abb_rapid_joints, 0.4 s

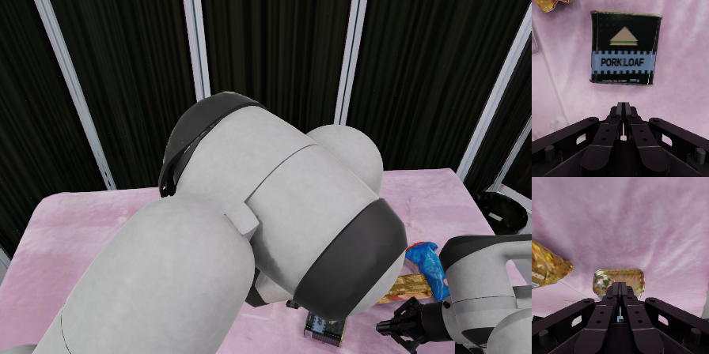R joints -86 66 46 -155 31 186 -15, 328 -228 82, 28 65 -71, -92 39 0, 1. L joints -61 42 18 -127 -54 162 70, 405 -43 91, -1 -5 -100, -94 34 -1, 1. Camera -80 48 940, 73 -3 -68, -5 -100 -1
T_ROB_R: MoveAbsJ [-85.6,65.6,46.4,-155.1,31.2,186.1,-14.6], vmax, fine, tool0;
T_ROB_R: g_MoveTo 1.3;
T_ROB_L: MoveAbsJ [-60.7,42.2,18.2,-127.2,-54.3,162.5,70.1], vmax, fine, tool0;
T_ROB_L: g_MoveTo 1.2;

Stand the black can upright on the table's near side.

T_ROB_R: g_MoveTo 0.1;
T_ROB_L: MoveAbsJ [-58.1,43.3,16.0,-126.0,-54.5,162.4,74.3], vmax, fine, tool0;
T_ROB_L: g_MoveTo 0.3;
